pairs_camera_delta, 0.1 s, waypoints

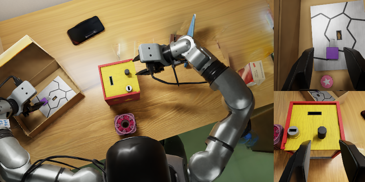R 1 -74 803, -80 27 54, -19 -96 19, 36. L -336 24 898, 40 -24 89, 67 73 -11, 39. Camera 942, 0 -19 -98

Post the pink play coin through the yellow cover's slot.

R: position x=+0 y=-1 z=+0 rotation rx=+0.4 ry=-0.4 rz=-0.1 grip=+1 | L: position x=-5 y=+6 z=-3 rotation rx=-6.2 ry=-3.9 rz=+1.7 grip=+1
